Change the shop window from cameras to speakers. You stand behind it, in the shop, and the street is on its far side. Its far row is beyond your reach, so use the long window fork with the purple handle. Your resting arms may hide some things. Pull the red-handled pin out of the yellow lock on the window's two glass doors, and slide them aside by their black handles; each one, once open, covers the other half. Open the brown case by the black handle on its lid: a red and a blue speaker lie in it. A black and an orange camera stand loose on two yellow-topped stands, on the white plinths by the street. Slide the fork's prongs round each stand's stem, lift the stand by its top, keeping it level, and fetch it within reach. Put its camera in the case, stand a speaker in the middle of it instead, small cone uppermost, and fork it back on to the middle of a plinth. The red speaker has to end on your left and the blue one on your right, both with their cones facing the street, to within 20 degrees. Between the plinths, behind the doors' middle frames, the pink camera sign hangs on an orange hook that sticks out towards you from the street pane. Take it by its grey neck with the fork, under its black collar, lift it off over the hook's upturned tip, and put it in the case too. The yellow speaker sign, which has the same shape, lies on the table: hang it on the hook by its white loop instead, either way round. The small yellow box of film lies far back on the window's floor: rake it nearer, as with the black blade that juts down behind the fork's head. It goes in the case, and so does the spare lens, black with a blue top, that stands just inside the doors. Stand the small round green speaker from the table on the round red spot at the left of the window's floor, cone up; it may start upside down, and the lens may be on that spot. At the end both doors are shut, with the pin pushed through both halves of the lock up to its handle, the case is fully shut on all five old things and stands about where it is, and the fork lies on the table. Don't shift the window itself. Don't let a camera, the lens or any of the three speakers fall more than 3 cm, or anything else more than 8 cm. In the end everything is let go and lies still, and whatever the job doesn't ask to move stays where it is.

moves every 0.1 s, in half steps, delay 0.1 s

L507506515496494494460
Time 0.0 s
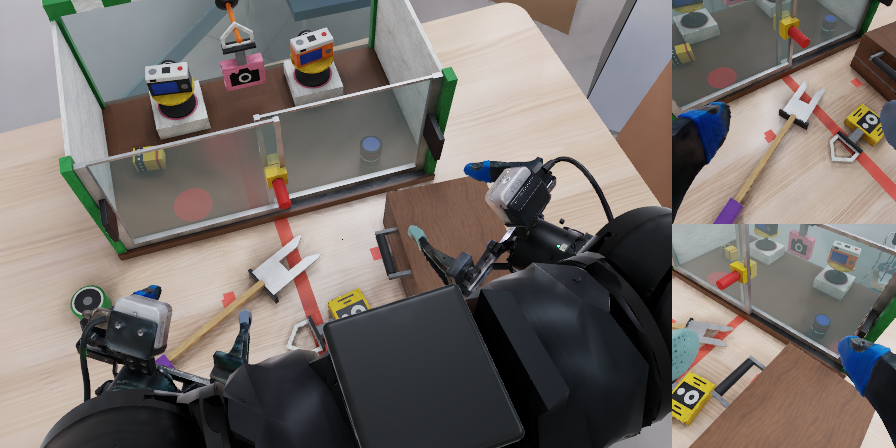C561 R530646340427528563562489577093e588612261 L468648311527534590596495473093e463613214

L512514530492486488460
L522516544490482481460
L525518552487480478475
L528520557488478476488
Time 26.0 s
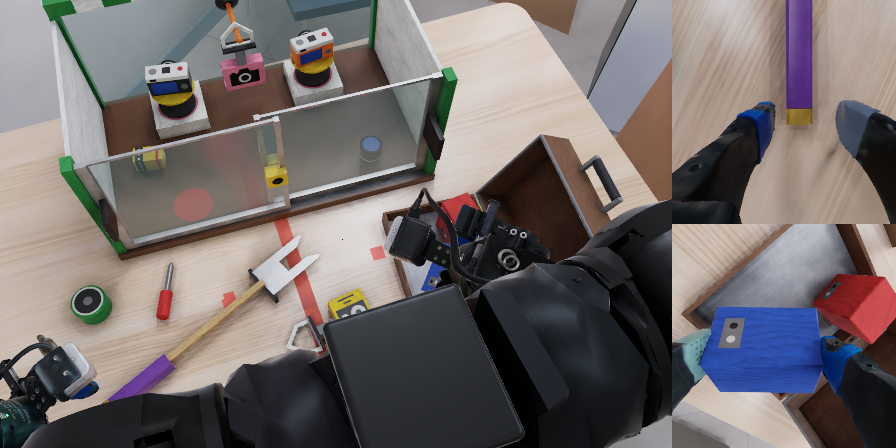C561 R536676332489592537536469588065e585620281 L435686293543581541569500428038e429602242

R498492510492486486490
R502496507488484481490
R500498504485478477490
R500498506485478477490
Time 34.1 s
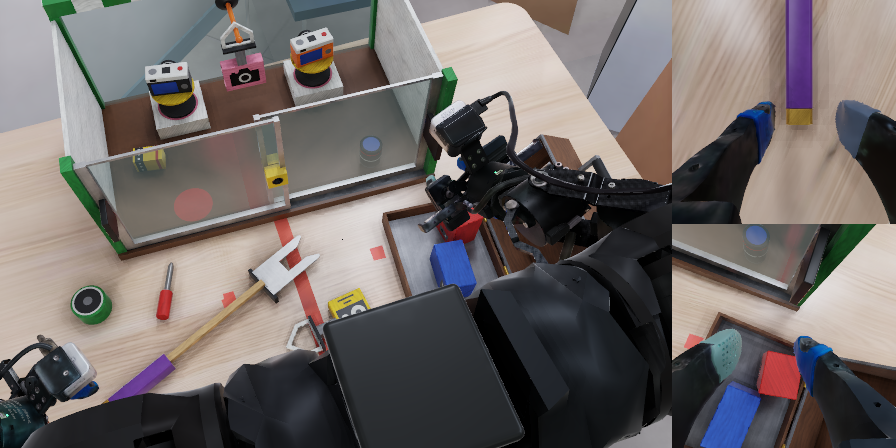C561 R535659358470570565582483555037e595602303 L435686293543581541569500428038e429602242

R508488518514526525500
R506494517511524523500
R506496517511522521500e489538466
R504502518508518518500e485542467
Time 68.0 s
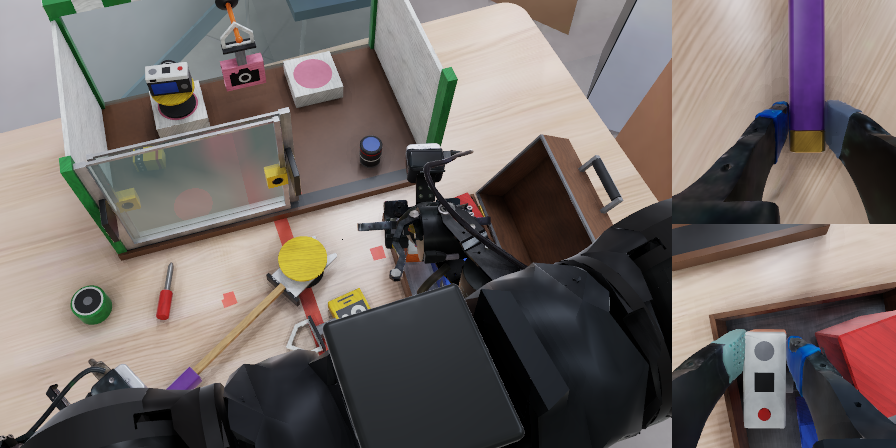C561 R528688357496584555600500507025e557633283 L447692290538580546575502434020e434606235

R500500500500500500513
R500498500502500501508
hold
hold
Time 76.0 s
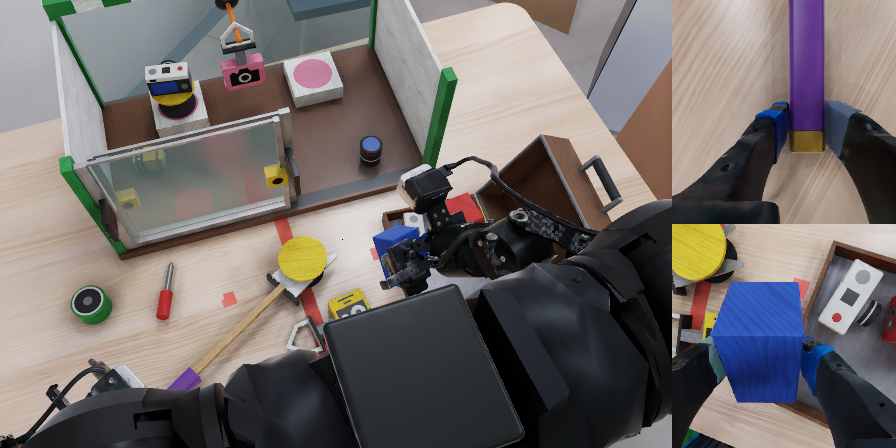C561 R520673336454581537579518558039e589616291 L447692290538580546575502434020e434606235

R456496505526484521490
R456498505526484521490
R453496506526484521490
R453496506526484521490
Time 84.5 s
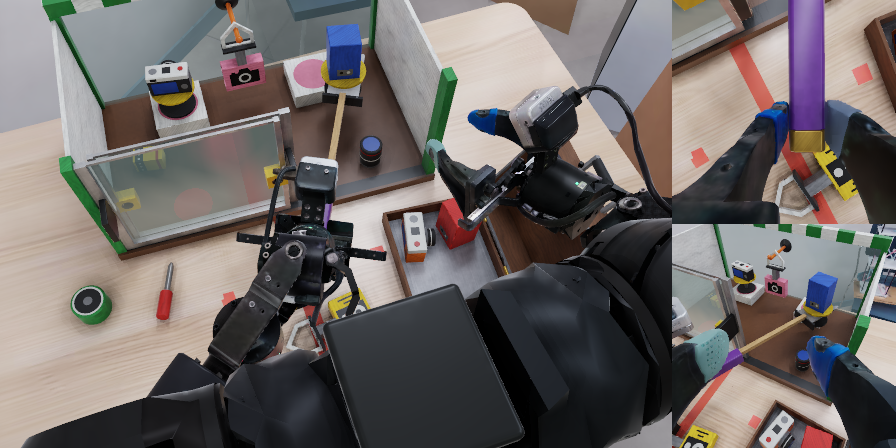C561 R530627349432521570572501569054e604587287 L497671342506581558599501489020e465633266

L501506543504482501490
L500500534504488501490
L495498530504492501490
L491500531504492501490
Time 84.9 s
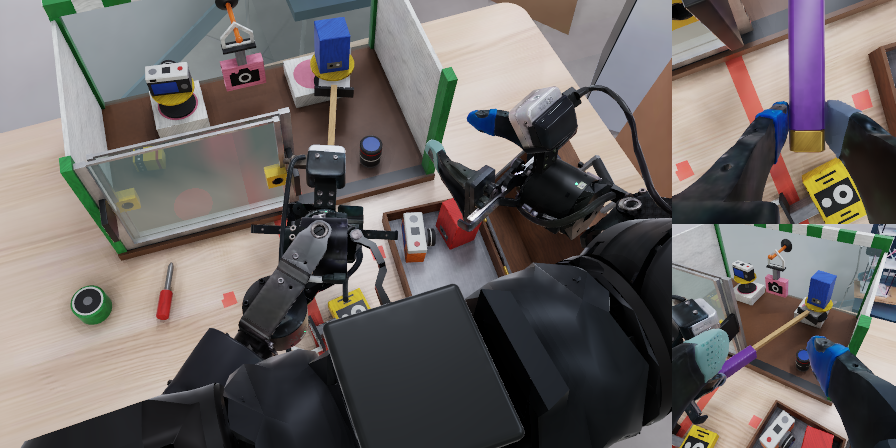C561 R530627349432521570572501569054e604588287 L499674348500582558600502498020e471633271

L491498529504490500490
Re500508489 L496498522504492500490
Re500508489 L497500520504494500490
R501498503 L495500519
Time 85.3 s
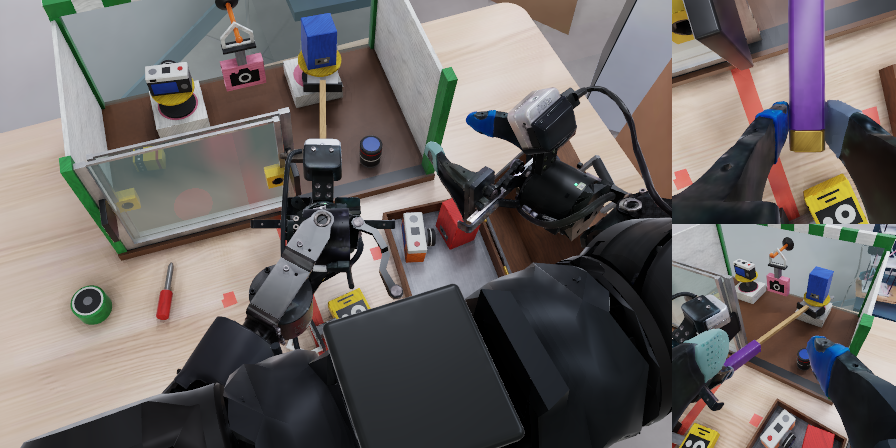C561 R530627349432522570572501570054e604588286 L497676351497581558600502503020e473632273

L494500521504496501490
L495498519504496501490
L499494515
L498492510
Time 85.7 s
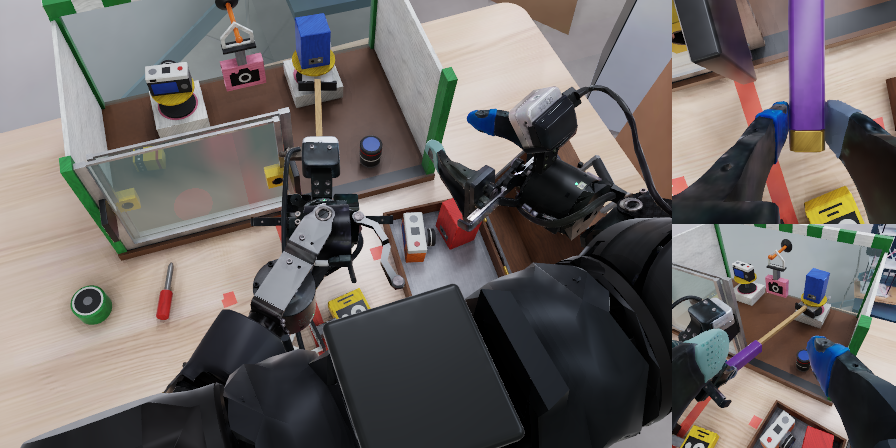C561 R530627349432521570572501569054e604589286 L497677353495581558600502505020e474632275

L499492508
L499492508
L499490508
L499492508
L502494507
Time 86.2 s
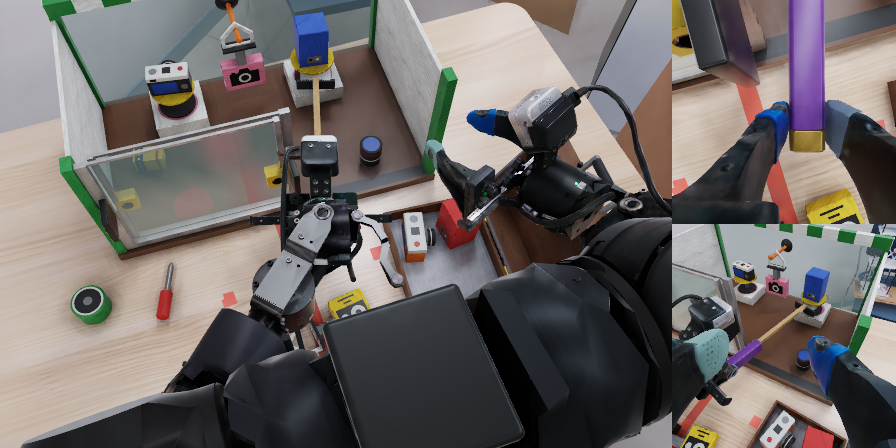C561 R530627349432521570572501569054e604589286 L496677353495581558600502505020e474632275

L501496503
hold
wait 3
L497510503503500499490
L496518505
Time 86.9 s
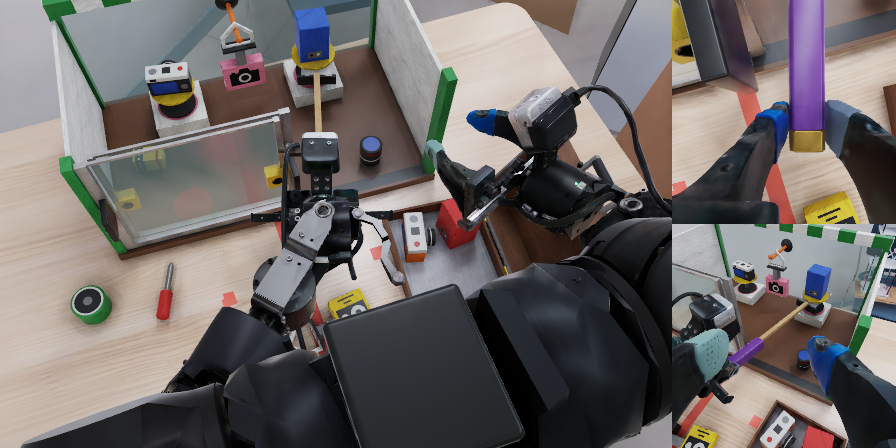C561 R530627349432521570572501569054e604589286 L497676355495580560600502505020e474632275

L496520499
L502520494
L505516498
L505516498
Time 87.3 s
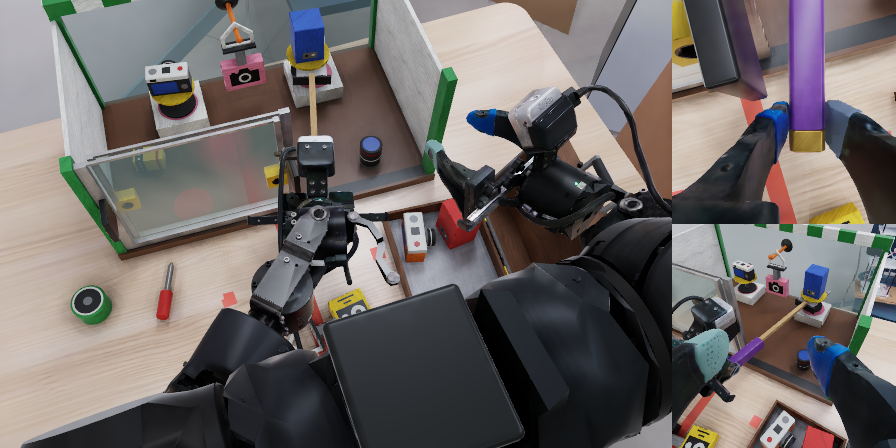C561 R530627349432521570572501569054e604589286 L495679355495579561600502506020e474632275

L504518495
L506520496
L504520495
L505514493e492498504
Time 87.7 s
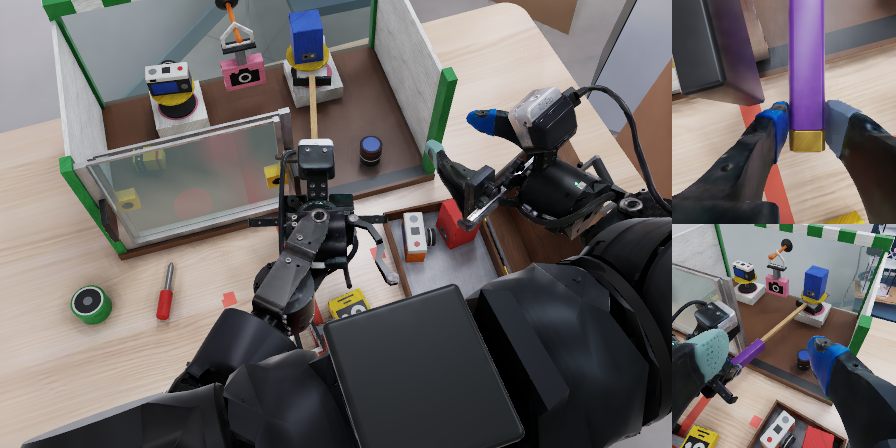C561 R530627349432521570572501569054e604589286 L495681356494579562600502506020e475632275

L505510493e490498503
L501506496
L500504496
L501504496
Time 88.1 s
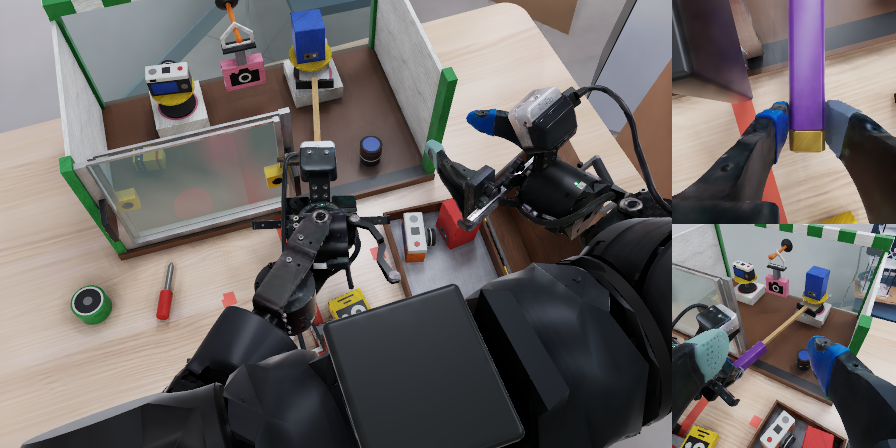C561 R530627349432521570572501569054e604589286 L496682356496579561600501506020e475631276

L501504496
L501504496
L501504498
hold
hold
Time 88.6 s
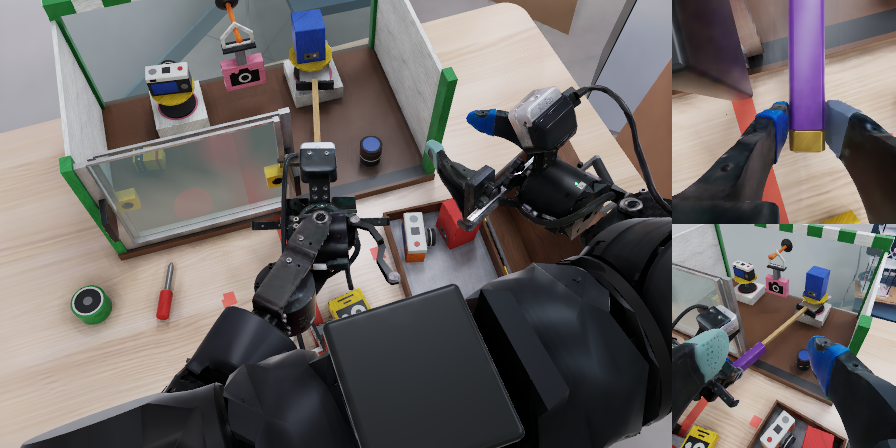C561 R530627349432521570572501569054e604589286 L496682355496579561600501506020e475631276

hold
hold
L492500486
L484504475497502501490
L487504461
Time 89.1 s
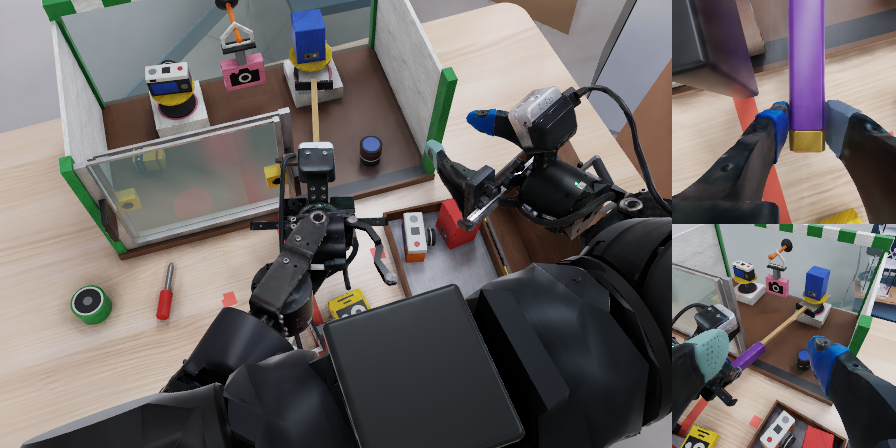C561 R530627349432521570572501569054e604589286 L495681355496579561600501506020e473632275

L495504451498504499490
L500502449
L497500450500504500490
L496500449500506500490
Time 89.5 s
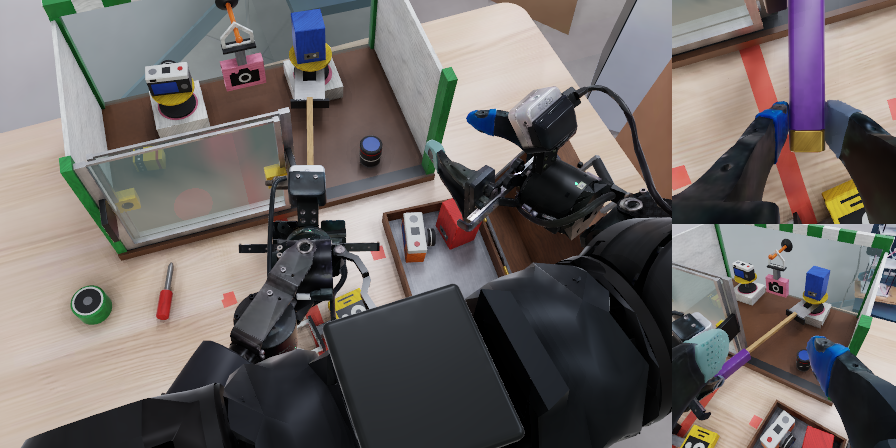C561 R530627349432521570572501569054e604589286 L493682346497580560600501503020e469633267

L491500450500506500490
L488500453500508500490
L486500456500512500490e487500448
L485498465501516498490e485496456
